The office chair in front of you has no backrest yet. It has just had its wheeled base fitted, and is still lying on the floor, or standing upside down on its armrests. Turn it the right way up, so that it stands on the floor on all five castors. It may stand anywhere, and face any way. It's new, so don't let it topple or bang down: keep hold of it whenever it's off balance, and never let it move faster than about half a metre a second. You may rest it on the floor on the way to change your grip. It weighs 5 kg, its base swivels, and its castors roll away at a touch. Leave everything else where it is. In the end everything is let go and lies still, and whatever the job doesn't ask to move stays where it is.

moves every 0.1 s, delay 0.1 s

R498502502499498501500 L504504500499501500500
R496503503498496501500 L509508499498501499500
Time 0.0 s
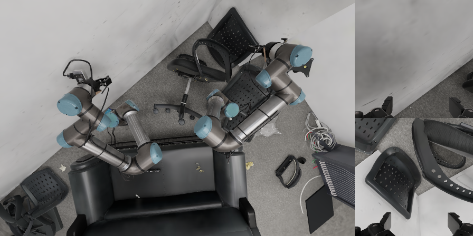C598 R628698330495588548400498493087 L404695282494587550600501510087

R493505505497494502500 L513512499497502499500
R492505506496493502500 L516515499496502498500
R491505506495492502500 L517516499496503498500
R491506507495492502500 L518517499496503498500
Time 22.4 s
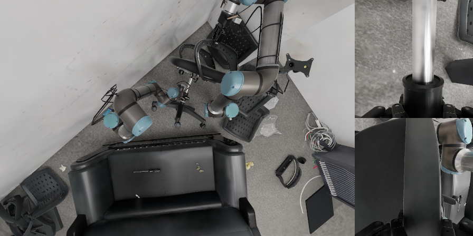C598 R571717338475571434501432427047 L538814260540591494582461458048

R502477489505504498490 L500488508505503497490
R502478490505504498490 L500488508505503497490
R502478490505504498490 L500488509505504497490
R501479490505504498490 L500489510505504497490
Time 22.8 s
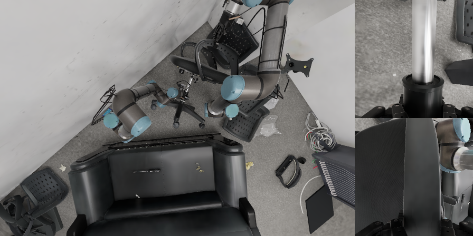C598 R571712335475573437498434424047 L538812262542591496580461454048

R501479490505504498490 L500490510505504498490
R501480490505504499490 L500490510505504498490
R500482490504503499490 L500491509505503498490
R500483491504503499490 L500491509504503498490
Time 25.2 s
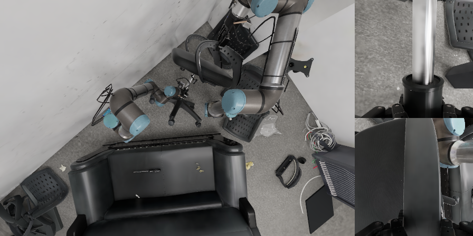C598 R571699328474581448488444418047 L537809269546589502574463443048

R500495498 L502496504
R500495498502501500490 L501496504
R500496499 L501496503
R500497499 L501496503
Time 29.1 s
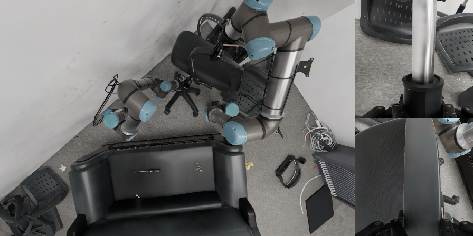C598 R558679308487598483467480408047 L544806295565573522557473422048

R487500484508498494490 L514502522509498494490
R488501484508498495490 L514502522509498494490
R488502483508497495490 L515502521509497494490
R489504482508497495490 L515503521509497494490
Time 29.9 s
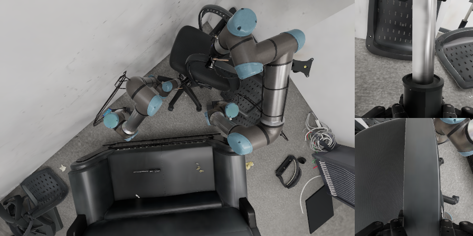C598 R553680300497600496470496405047 L551808305570562535558479421048

R491511481509495495490 L514505520509496494490
R492511480509495495490 L514505520509496494490
R493513481508495495490 L514505520508496495490
R493514481508495495490 L513506519508496495490
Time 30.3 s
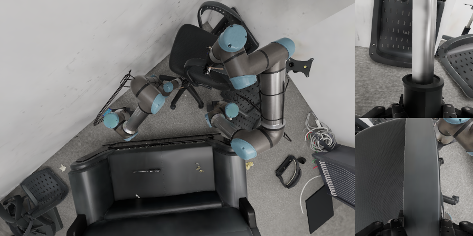C598 R551683296501600504473504404047 L554810309571556541560482422048

R494515481508496495490 L512506518508496495490
R494515481508496496490 L512506518508495495490
R495514483507496496490 L510505516508496495490
R496515484507496496490 L510505516507496496490
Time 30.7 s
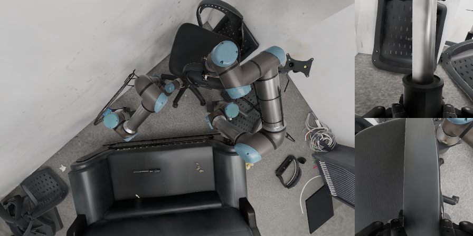C598 R549686291505599510477511403047 L557812313572551547561485423048

R496515484506496497490 L509506515507496496490
R496516484506497497490 L508507515507496496490
R496517484506497497490 L508507515507497496490
R496518484507497497490 L508507515507497496490
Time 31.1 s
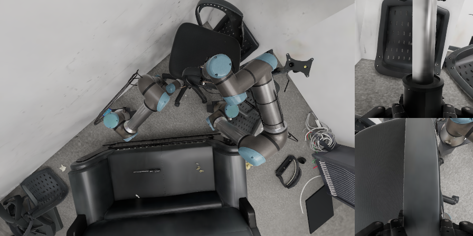C598 R549690288507599516480517404047 L559814316572546552563487424048

R497516486506497497490 L507506514506497497490
R497517486506497497490 L506507513506497497490
R497517487506497497490 L506507513506497497490
R497518486506497497490 L506507513506497497490
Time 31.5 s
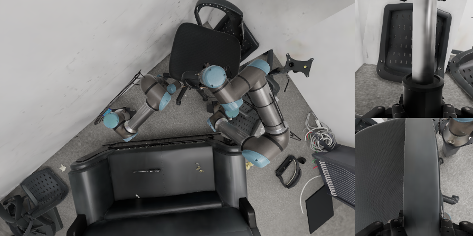C598 R548694284509597521482522404047 L560816319572542555564489424048

R497519486506497497490 L506508513506497497490
R497519486506498497490 L505508513506498497490
R497519486506498497490 L505508512506498497490
R498515489505498498490 L504506510505498497490
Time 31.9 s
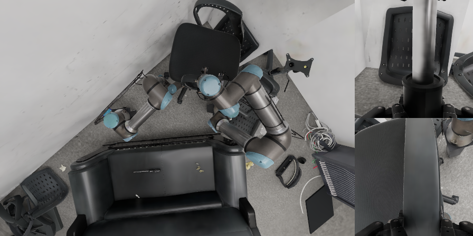C598 R547699281511596525485527405047 L562819322572538558566491425048

R498515489504498498490 L504505510505498497490
R497516489504498498490 L504506510505498497490
R497517488505498498490 L504506510505498498490
R496519488505498498490 L504507511505498498490
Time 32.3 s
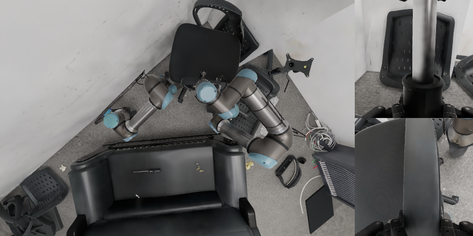C598 R547702278512595529486531406047 L563821324572534561566493425048

R496520487505499498490 L504507511506498498490
R496519488505499498490 L503507511506498497490
R496519488505499498490 L503507510506499497490
R496519488505499498490 L503506510505499497490
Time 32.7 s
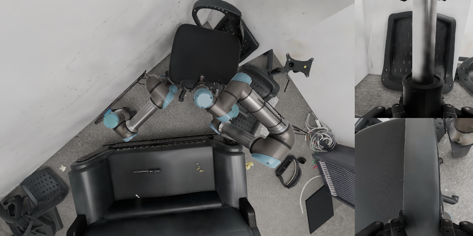C598 R546707275513593533487535407047 L564823326572530563567495426048

R497518489505499498490 L503506509505499498490
R497516490504499498490 L502505509504499498490
R497515491504499498490 L502504509504499498490
R497514492504499498490 L501503509504499498490
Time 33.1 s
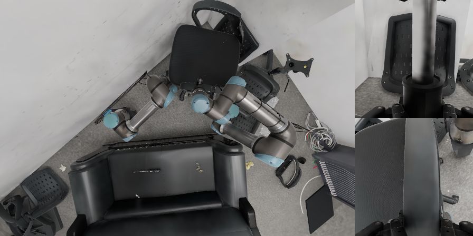C598 R545711273515592536488538408047 L565825327572527564567496426048

R497512493503499498490 L501503508503499498490
R497511494503499499490 L500503508503499498490
R497510494 L500502507503499499490
R497509495502499499490 L500502507503499499490
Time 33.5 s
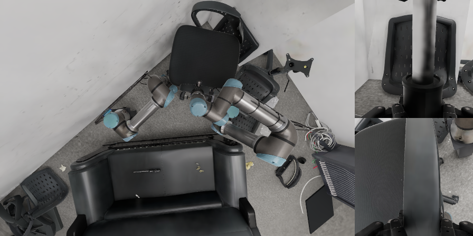C598 R545714271515591539489541409047 L565826328572525564567497426048

R497509495 L500501506
R497508496502499499490 L500501506
R497507496 L500501506
R498507496 L500501505502499499490
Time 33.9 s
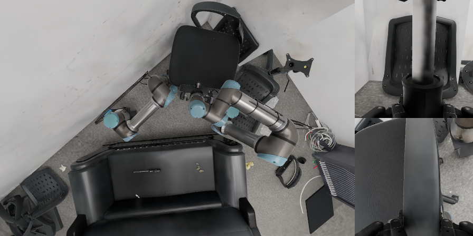C598 R545716270516590540490542410047 L565827329572523565567498426048

R498506497502500499490 L500500505
R498506497 L500500505
R498505497 L499500505
R498504498 L499499505
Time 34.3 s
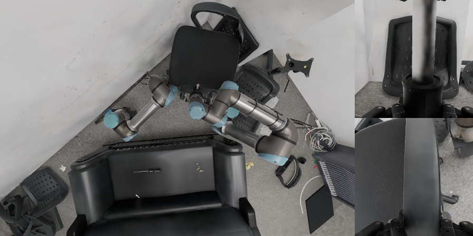C598 R544717269516590541490543410047 L566828330572523565567499426048

R498504498 L499499505501499499490
R498504498 L499499505
R498504498501499499490 L499499505
R498504498 L499499505502499499490
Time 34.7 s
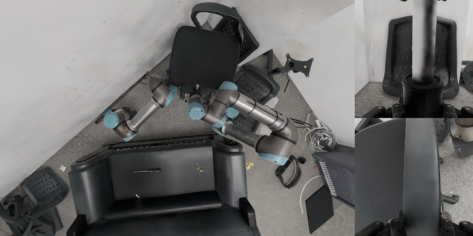C598 R544718269517590541489543410047 L566828330572522565567499426048

R498504498 L499499505
R498504498 L499499505
R498504498501499499490 L499499505
R498504498 L499499505
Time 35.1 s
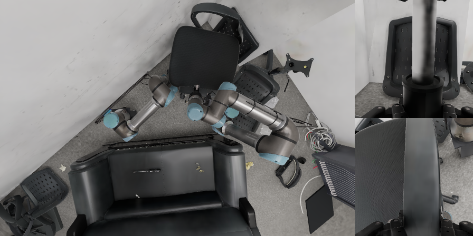C598 R544719268517589542490544411047 L566828330572521566567499426048

R498504498 L499499504
R499503498 L499499504
R499503499 L499499504
R499502499 L499498504
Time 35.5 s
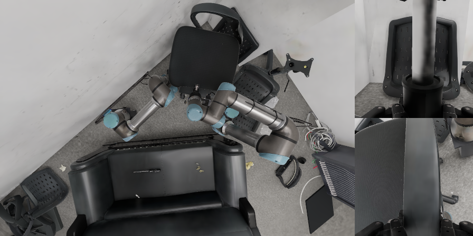C598 R544720268517589542490544411047 L566829330572521566567500426048

L499498504
L499498504
L499498504
L499498503
L499498503
R499502500 L499499503
R499503500 L499499503
R499504500 L499500503
R499503500 L499500504
R499504500 L499500504
R500504500 L499501503
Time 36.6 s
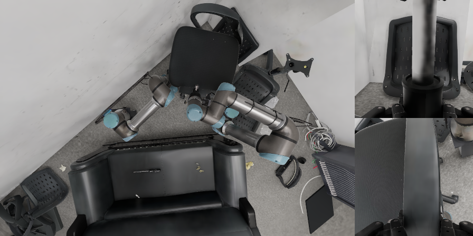C598 R544720268517589543490544411047 L566829330572521566567500426048

R500500500 L500500500
hold
hold
hold
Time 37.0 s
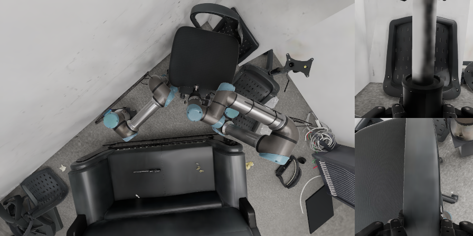C598 R543721268517589542490544411048 L566830331572521566568500426048

hold
hold
hold
hold
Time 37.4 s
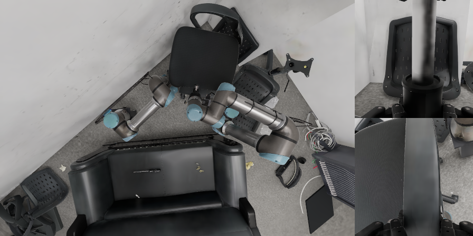C598 R544720268517589542491544411048 L566830330572520566568500426048

R499501500
R498502500 L499501501
R498502499
R497503499
R497503499
R497503499 L499501501
R497503499 L499502501
R497504499 L499502501
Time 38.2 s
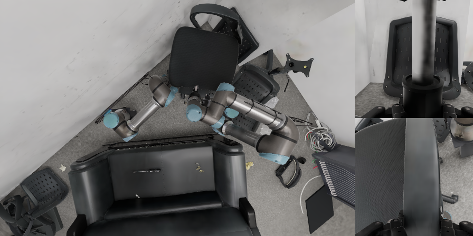C598 R543721267517589542491544411048 L566830330572520566568500427048

R497503499 L499502500
R497504498 L499502500
R497504498 L499502500500501499490
R497504498501500499490 L499502500
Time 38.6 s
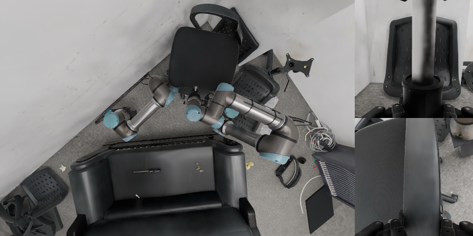C598 R542721267517589543491544411048 L566830330572520566568500427048

R497504499 L499502500
R497504499 L499503500
R497504499 L499502500
R497504499 L499503500
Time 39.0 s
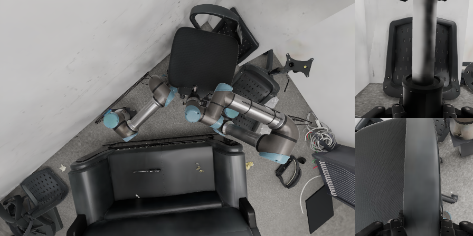C598 R542722266518589543491545411048 L565830330573519566567499426048

R497504499 L499503500
R497503499 L499503499
R497504499 L499503499
R497504499 L499503499500500500490
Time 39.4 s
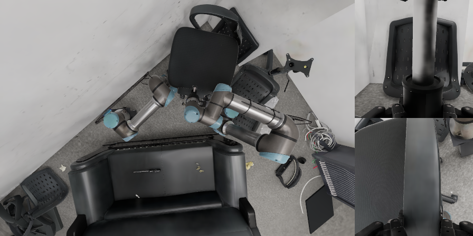C598 R541722266518588543491545411048 L565830330573519566567499426048

R500500500 L500500500
R500500500
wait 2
L500501500
R500501500
R500501500500500500540 L500502500500500500539
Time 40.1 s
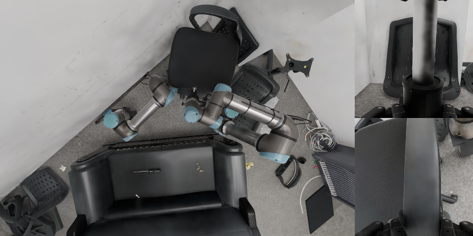C598 R541723266518588543491545411048 L565830330573519566567499426048

R500501500500500500540 L500502500500500500539
R500501500500500500540 L500501500500500500539
R500501500500500500540 L500501500500500500539
R500501500500500500534 L500501500500500500537
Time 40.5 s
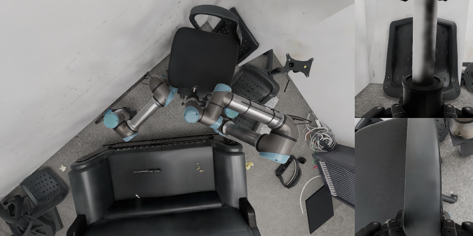C598 R541722266518588543491545411067 L565830330573519566567499426066

R500502500500500500520 L500502500500500500522
R500502500500500500507 L500502500500500500507
L499503499
R501502500 L499502499
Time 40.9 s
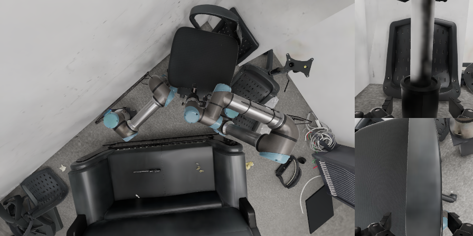C598 R541722266517588544491545411087 L565830330573519566567499426087

hold
hold
hold
hold
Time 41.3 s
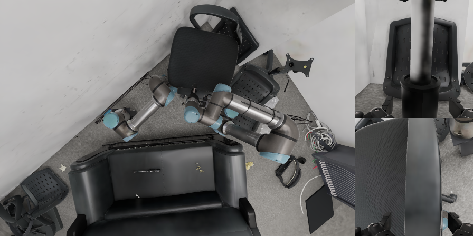C598 R541723266517588543491545411087 L565831330573519566567499426087

hold
R499498500 L499500499
R499498499 L498499498
R499494497 L494498495
R498491496 L490496491
R497489494 L487494489
R497489495 L488493489
R497488494 L486493488
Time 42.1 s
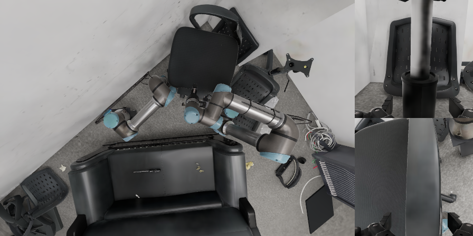C598 R541721265517588543491545411087 L562831328573519566567499426087

R497487494 L485493488
R497486494 L484493487
R497486494 L483492486
R497485493 L483492486
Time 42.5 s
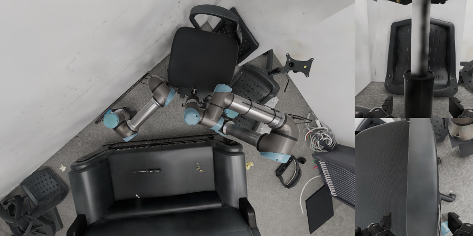C598 R540718264517588543491545411087 L558830324573519566567499426087

R497485493 L483492486
R498488494 L487493489
R497488495 L486493491
R497487495 L485492492
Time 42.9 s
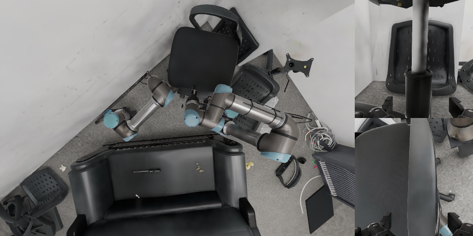C598 R540714262517588543491545411087 L554829321573519566567499426087

R497486494 L483491492
R497485494 L481490492
R497484493 L480489492
R497484493 L479489492
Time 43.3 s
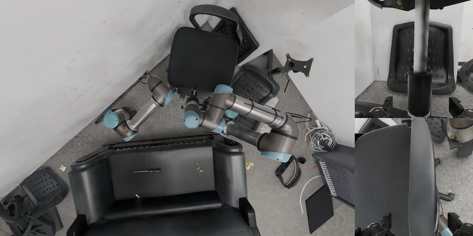C598 R539711261517588543491545411087 L550827319573519566567499426087

R497484493 L479489492
R497485494 L482490493
R497485494 L482490493
R497485494 L481490493
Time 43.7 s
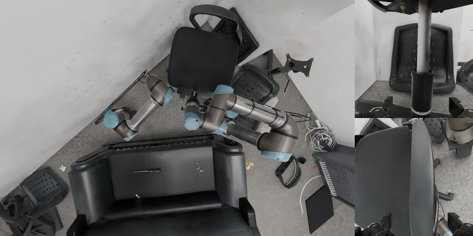C598 R539707260517588544491545411087 L545825317573519566567499426087

R497484494 L480490494
R497484494 L479489494
R497484494 L479489494
R497484494 L479489494
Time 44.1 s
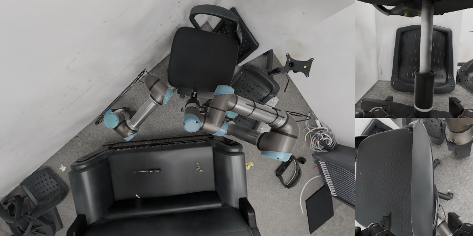C598 R538704258517588544491545411087 L540823315573519566567499426087

R497484494 L480489494
R497485494 L481490494
R498486494 L483491494
R498487494 L485492494
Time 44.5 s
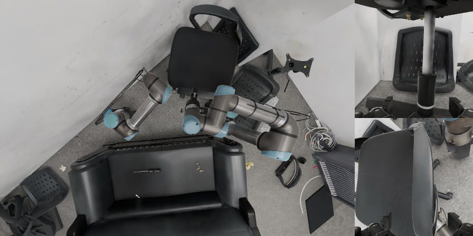C598 R537700257517588544491545411087 L535821313573519566567499426087

R498487495 L486492495
R498488495 L488493495
R498489496 L489493495
R498490496 L490494496
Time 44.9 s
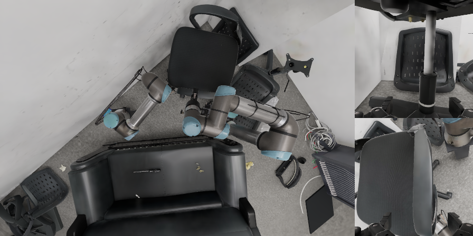C598 R537697256517588544491545411087 L532820312573519566567499426087

R498491497 L491494496
R498492497 L492495497
R498493497 L493495497
R498494497 L494495498
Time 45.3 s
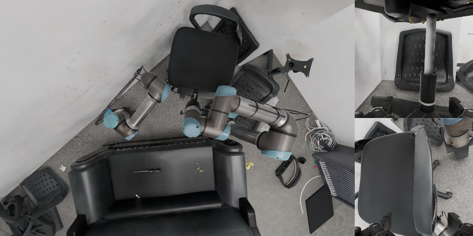C598 R537695256517588544491545411087 L530819310573519566567499426087

R499495497 L494496498
R499496498 L496496499
R499496498 L496496499
R499496498 L497497498
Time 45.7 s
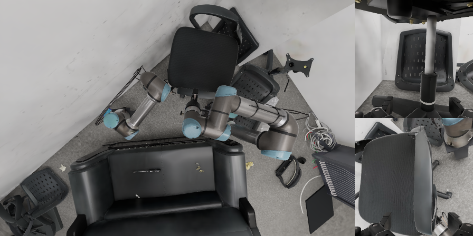C598 R537693255517588544491545411087 L528818310573519566567499426087

R499496498 L497497498
R499497498 L497497498
R499497498 L497497498
R499497498 L497497499
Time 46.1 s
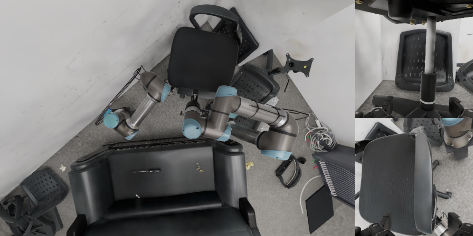C598 R537693255517588544491545411087 L527818309573519566567499426087

R499497498 L497497499
R499497498 L497497499
R499497499 L497497499
R499497499 L498497498
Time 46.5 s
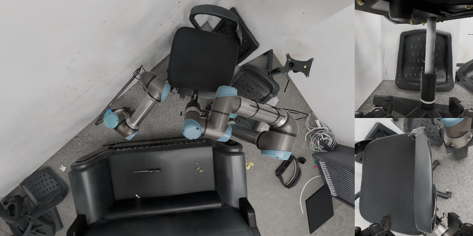C598 R537692255517588544491545411087 L526818309573519566567499426087

R499497499 L498497498
R499497498 L498497498
R499497498 L498497499
R499498498 L499497500
